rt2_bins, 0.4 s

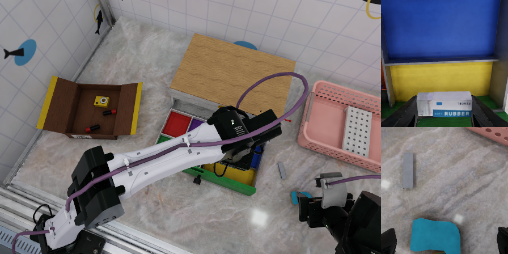R 340 -281 72, 59 21 -78, 42 -90 7, 80. L 352 -40 103, 15 -11 -98, 1 -99 12, 42. Camera 144 0 753, 36 14 -92, 35 -94 0

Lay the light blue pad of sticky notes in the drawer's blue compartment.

0 123 129 112 131 142 116 33 127 131 113 135 133 128 168
